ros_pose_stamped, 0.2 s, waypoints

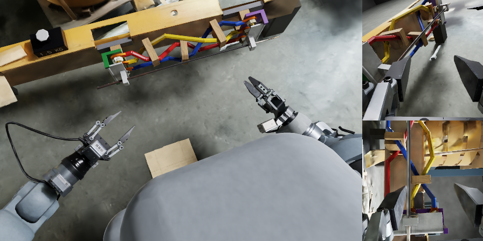R 287 -254 310, 90 43 9, -11 2 99, 60. L 296 109 345, 43 -87 -22, -88 -37 -29, 51. Camera 101 23 1206, 16 -6 -98, -35 -94 0
right_pose: {position: {x: 0.2869, y: -0.2540, z: 0.3098}, orientation: {x: 0.340, y: 0.582, z: 0.612, w: 0.412}}
right_gripper: {position: 0.0600}
left_pose: {position: {x: 0.2957, y: 0.1094, z: 0.3453}, orientation: {x: 0.593, y: -0.508, z: 0.575, w: 0.244}}
left_gripper: {position: 0.0512}

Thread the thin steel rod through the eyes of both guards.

finished: true
